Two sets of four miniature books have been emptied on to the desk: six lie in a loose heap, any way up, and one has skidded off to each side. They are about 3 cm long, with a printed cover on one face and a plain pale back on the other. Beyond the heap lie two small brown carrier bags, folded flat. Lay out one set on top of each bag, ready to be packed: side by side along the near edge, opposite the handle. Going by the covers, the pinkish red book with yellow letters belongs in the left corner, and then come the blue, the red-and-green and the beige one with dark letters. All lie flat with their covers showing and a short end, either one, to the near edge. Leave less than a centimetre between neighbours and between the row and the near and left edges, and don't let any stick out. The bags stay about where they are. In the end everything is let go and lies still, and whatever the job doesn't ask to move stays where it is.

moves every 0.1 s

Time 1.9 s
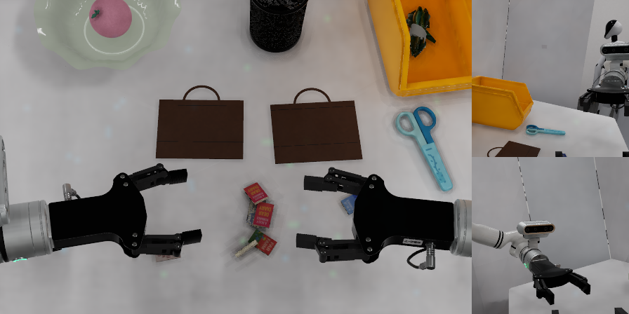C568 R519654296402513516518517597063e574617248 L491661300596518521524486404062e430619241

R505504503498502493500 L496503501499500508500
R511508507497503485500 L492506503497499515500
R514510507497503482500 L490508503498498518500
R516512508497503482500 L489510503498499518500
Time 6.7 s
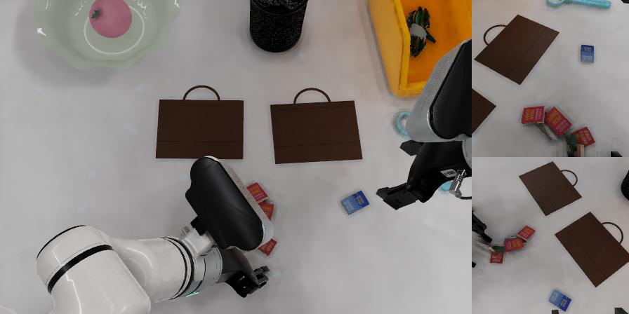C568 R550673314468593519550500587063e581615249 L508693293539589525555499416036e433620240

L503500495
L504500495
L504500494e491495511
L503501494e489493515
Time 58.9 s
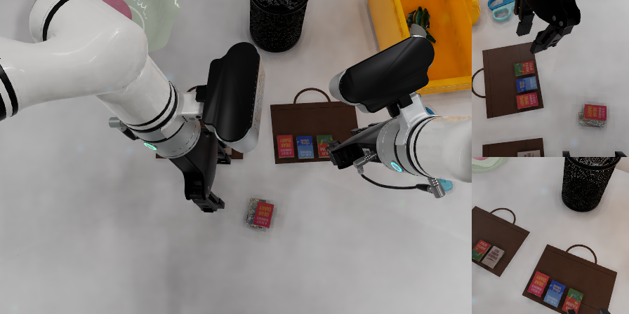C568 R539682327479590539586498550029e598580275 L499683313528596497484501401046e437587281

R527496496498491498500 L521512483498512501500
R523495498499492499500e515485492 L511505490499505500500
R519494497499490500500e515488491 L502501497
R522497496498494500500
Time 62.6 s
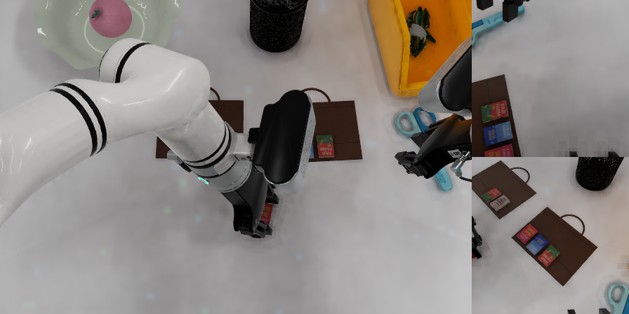C568 R557679324472592527567498575029e609570268 L513693307534594492477500403031e452592278

L500480500500500500504
L500471500
L497481502
L495495502
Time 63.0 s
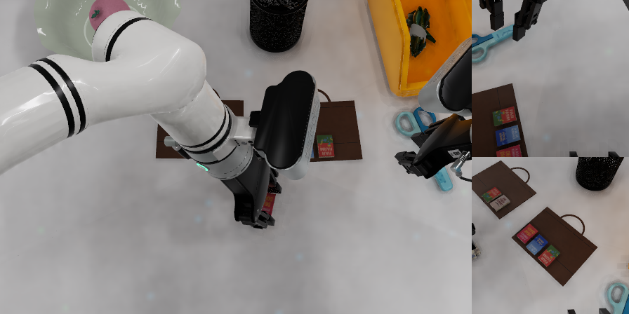C568 R557679324472592527567498575029e609570268 L514685307535593492477501403031e447589281

L498501498
L499501497
L500501497
L500501498
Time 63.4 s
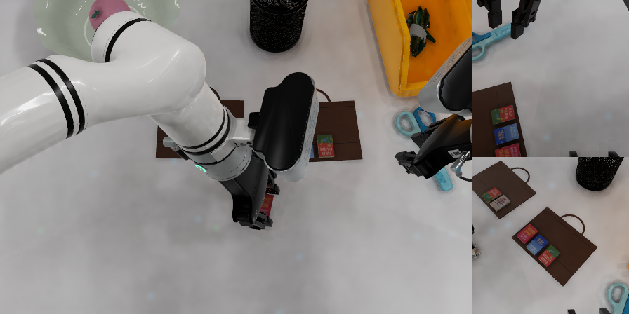C568 R557679324472592527567498575029e609570268 L513685307534594492477500403031e447589281

hold
hold
hold
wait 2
L491500507502497501500
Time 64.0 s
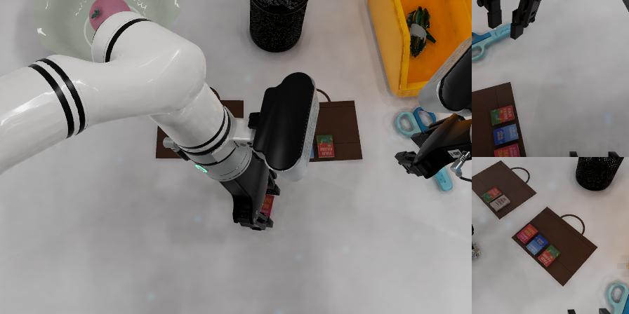C568 R557679324472592527567498575029e609570268 L513685307534594493478500402031e447589281

L482500514503495502500
L472501522504495503500
L470501525504495503500
L472501523503496502500
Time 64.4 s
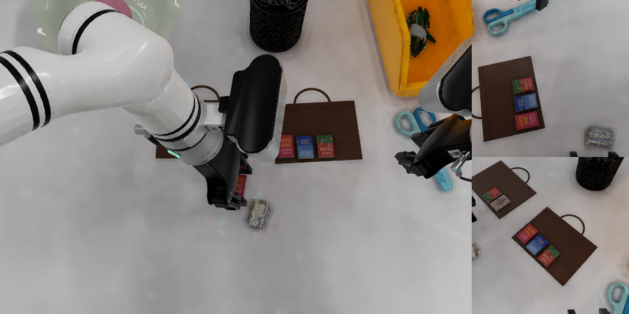C568 R557679324472592527567498575029e609570268 L503686315532595499484504401031e441588281

L472502523503496502500
L471502523503495502500
L472502522503496502500
L472505522503496502500
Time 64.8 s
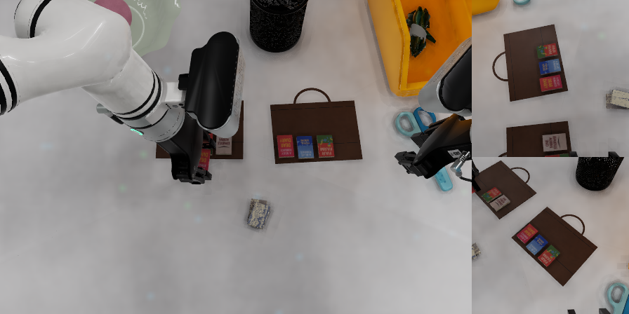C568 R557679324472592527567498575029e609570268 L492687324528596505489508401031e438587281

L476507520503495501500
L479507517502496501500
L486505511501497501500
L491506507502497501500
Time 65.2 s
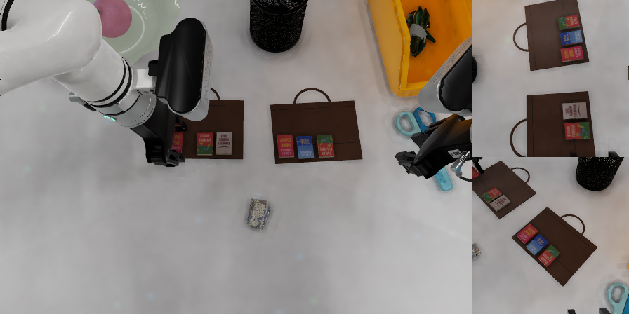C568 R557679324472592527567498575029e609570268 L484689330526596509493511401031e438588281

L494507506502497501500
L491508506502497502500
L493507505502498501500
L496505502
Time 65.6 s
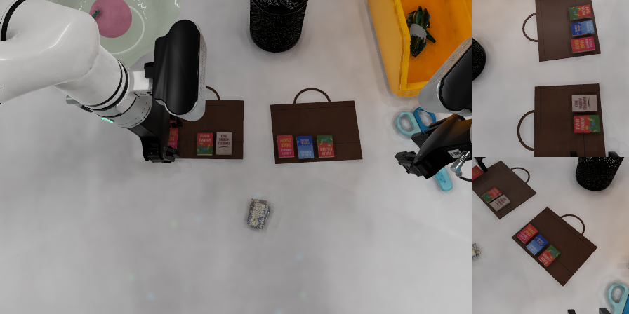C568 R557679324472592527567498575029e609570268 L482691333525596513497514401031e437589280

L496505501501499501500
L498506501
L498507501500499501500
L498505500
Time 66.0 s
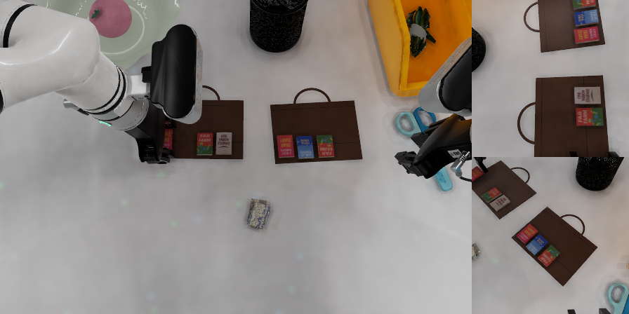C568 R557679324472592527567498575029e609570268 L480694333523596514498515401031e438590280

L502503500
L501504500
L501503499
hold
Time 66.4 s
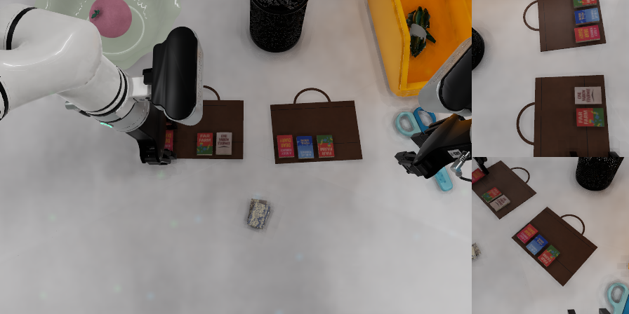C568 R557679324472592527567498575029e609570268 L481695333523596514498515401031e440590279

hold
hold
hold
L500501500500500500514
L500500500500500500508
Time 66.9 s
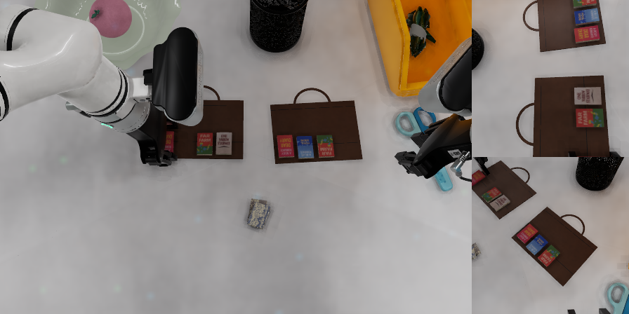C568 R557679324472592527567498575029e608570269 L481695333523596514498515401036e440591279

R486500494498496497500
R472499488496493493500
R472498491497492495500
R474498492498492495519e484506513 L499495501
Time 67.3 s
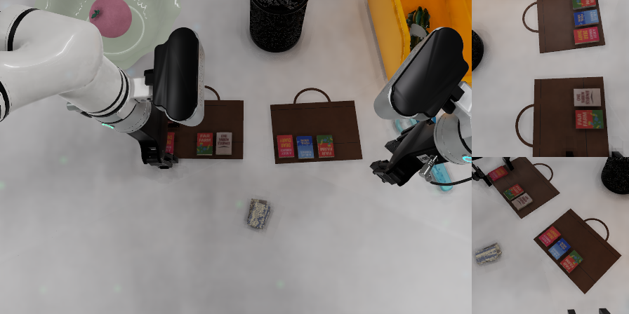C568 R548679320475594522561498579029e604569274 L481695333524596514498515401039e440591279

R473500488496494494519e479509515 L499490500
R465499487496493495512 L498489500
R467500488496493494500 L496487496496498497500
R466501487496492494500 L495484492492495494500
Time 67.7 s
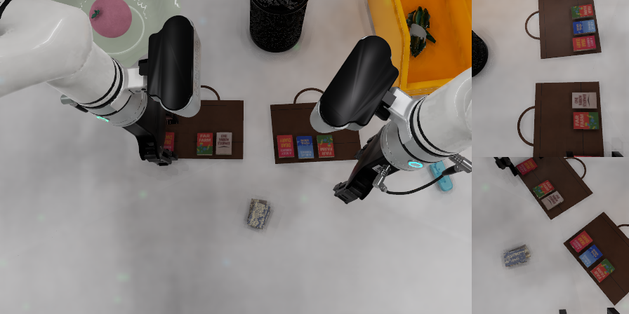C568 R536679315483598513554498584047e592572282 L481690332527596511501511401039e435588280

R467501487496493494500 L495484492492493493500
R467502486496493494500 L495485487492494493500
R466503486496492494500e460512511 L493485480491494492500
R467504486496493495500e461513508 L492486480491494493500
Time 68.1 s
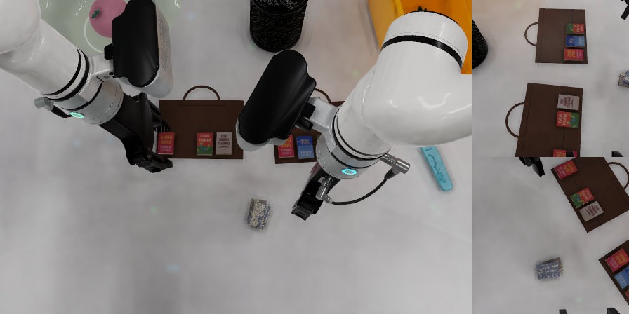C568 R523680310491599506546498589047e577574287 L479683326536593502510498401039e428587279

R473508487496494494500 L491488480491494494500
R479510490496494494500 L493489481492494493500
R482509491496494496500 L493491483493495494500
R486508493497495497500 L494493486494496496500
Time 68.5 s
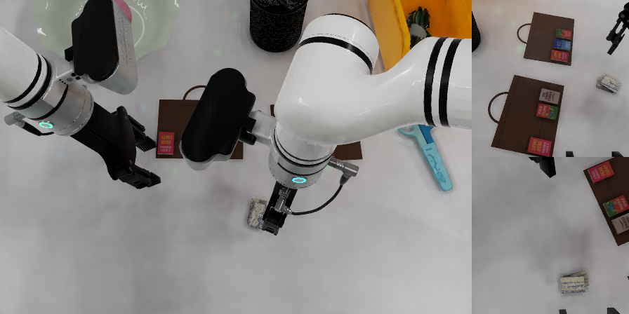C568 R516684306498600501538500592047e564577289 L477679319544590495517487402039e421587276

R492504496499498498500 L497494488495497496500
R496501497 L497495490495497496500
R500499500 L497497492496497496500
L498497494497498497500
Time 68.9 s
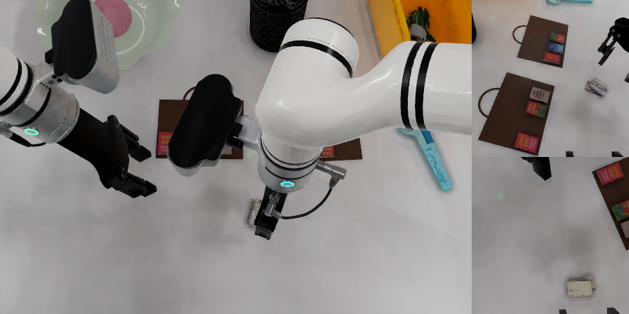C568 R514684305499600500538501593047e561578288 L476677315549587492520480404039e418587275

L498497494497498498500
L499497495497498497500
L498498494497498497500
L498498495497498498500
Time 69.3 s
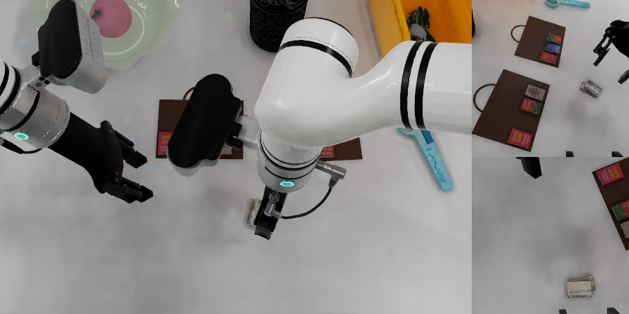C568 R514684306499600500537500593047e561578288 L475677313552585490522475406039e417588274

L500498497
hold
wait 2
R494512502500500500495
R488524504500500500495
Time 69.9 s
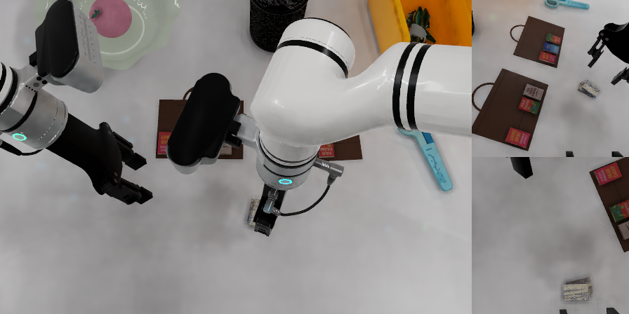C568 R513687307499600501538500593045e559580288 L475676313553584490523474406039e417588274

R488525500
R492520497
R496514498
R498511498
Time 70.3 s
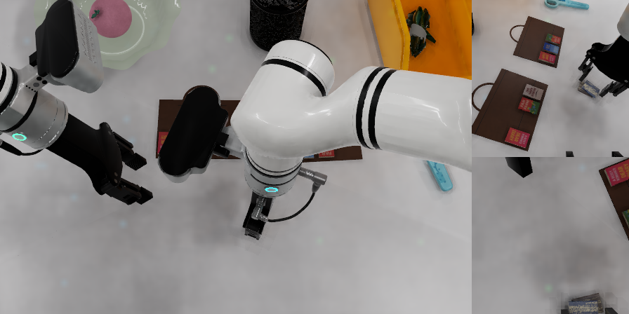C568 R511694308499600501537500593043e554585285 L475676312553584489523474406039e417588274

R498507498
R499505498
R499504498500500501482
R499503499500500501482
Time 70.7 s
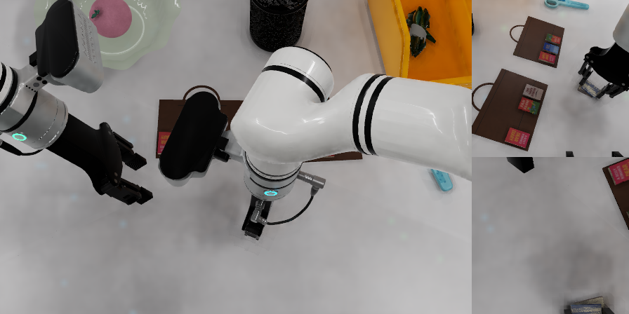C568 R511696307498600500537500593034e553586285 L475676312553584489523474406039e417588274

R499502499500500500489
R499501500500500500495
R500496500500500500495
R500491500500500500495
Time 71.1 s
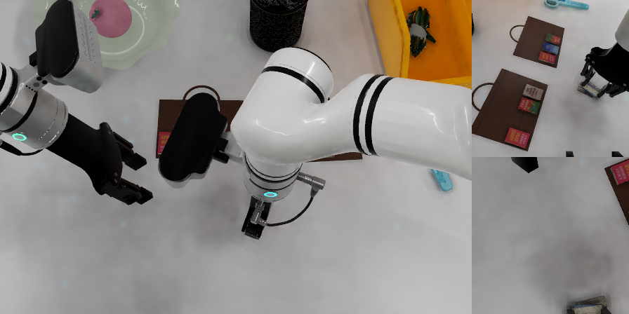C568 R511695307499600500537500593031e554585285 L475676312553584489523474406039e417588274

R500480501500501500505
R499471501
R499480502
R501494503
